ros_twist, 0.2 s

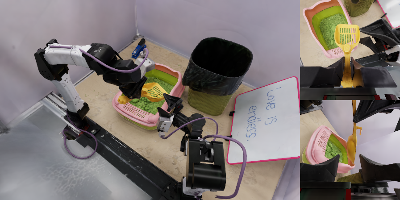R 215 -25 212, 0 100 10, 39 -9 92, 67. L 153 54 274, 65 -18 -74, -27 -96 0, 22. Camera -272 -337 938, 50 39 -78, 61 -79 0

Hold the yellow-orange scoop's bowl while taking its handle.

right_twist: {linear: {x: 0.000, y: 0.026, z: 0.009}, angular: {x: -0.02, y: -0.01, z: -0.02}}
right_gripper: {position: 0.066}
left_twist: {linear: {x: 0.000, y: 0.000, z: 0.000}, angular: {x: 0.00, y: 0.00, z: 0.00}}
left_gripper: {position: 0.000}
